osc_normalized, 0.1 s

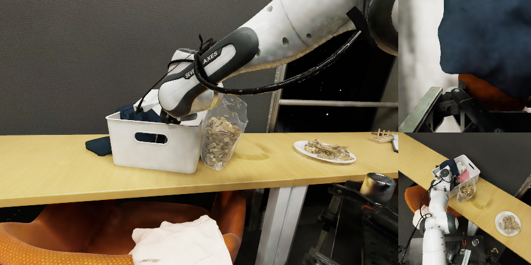R 877 6 24, 40 -5 -91, 51 -82 27, 64. Camera 346 421 292, 62 -72 -31, -74 -67 6

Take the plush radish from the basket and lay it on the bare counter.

[-0.003, 0.000, 0.005, 0.000, 0.000, 0.000, 0.45]
